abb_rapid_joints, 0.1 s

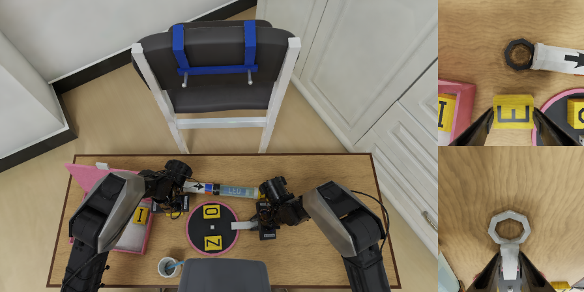R joints 27 133 -67 -3 16 112, 320 -85 313, -3 45 -89, -100 -7 -1, 22. L joints -26 134 -85 25 8 -28, 360 164 332, 0 0 -100, 8 -100 0, 52. Camera 160 -1 1276, 41 3 -91, 2 -100 -2
T_ROB_R: MoveAbsJ [26.7,133.1,-67.0,-3.3,15.9,111.7], vmax, fine, tool0;
T_ROB_R: g_MoveTo 22.1;
T_ROB_L: MoveAbsJ [-26.2,133.9,-85.2,24.9,7.6,-28.4], vmax, fine, tool0;
T_ROB_L: g_MoveTo 51.7;

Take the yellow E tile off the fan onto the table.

T_ROB_R: MoveAbsJ [26.5,133.8,-66.9,-3.8,15.3,112.0], vmax, fine, tool0;
T_ROB_R: g_MoveTo 8.8;
T_ROB_L: MoveAbsJ [-25.6,135.4,-85.0,23.7,7.1,-27.7], vmax, fine, tool0;
T_ROB_L: g_MoveTo 35.6;
